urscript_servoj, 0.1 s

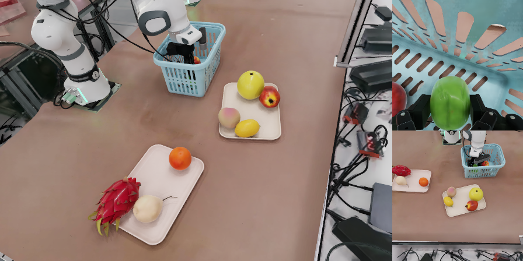R joints 26 9 -1 -151 -11 168 12, 415 203 42, 14 3 -99, 40 -91 3, 55. Camera 860 -604 732, -34 56 -75, 91 40 -11
servoj([0.4549, 0.1657, -0.0137, -2.6414, -0.1868, 2.9309, 0.2042])
rq_move(45)

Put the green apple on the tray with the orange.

servoj([0.4517, 0.1384, -0.0080, -2.6473, -0.1755, 2.9091, 0.1946])
rq_move(199)
